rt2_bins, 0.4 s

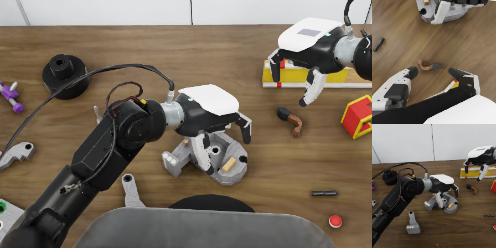R 526 -151 118, -17 22 -96, 78 63 0, 55, tips -5 102 187, -5 176 181, -14 122 115, -33 124 111, -52 127 109. L 429 -35 57, -38 -32 -87, 64 -77 1, 80, tips 9 90 185, 8 188 179, 17 123 114, 36 124 110, 55 127 108. Camera -5 -6 864, 52 5 -85, 0 -100 -6

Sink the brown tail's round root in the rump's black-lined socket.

0 128 128 130 128 127 129 105 128 128 128 128 128 128 128 128 128 128 128 128 128 128 128 128 126 129 128 126 127 51 128 128 128 128 128 128 128 128 128 128 128 128 128 128 128
